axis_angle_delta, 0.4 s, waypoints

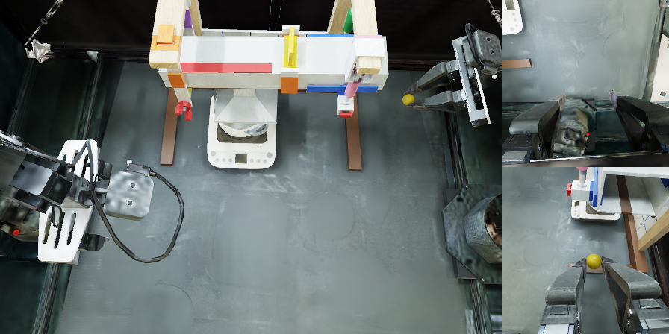R 195 -250 222, -5 83 -55, 99 9 5, 19. L -57 241 279, 0 -15 -99, -100 0 0, 59. Camera -183 23 836, 36 2 -93, 5 -100 0

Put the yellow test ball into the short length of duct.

right position: 3.0 1.7 4.2; rotation: 0.94 0.19 -0.27 13.9; gripper: 0.5
left position: -0.1 -0.1 -0.1; rotation: 0.18 0.97 0.15 0.4; gripper: 6.0
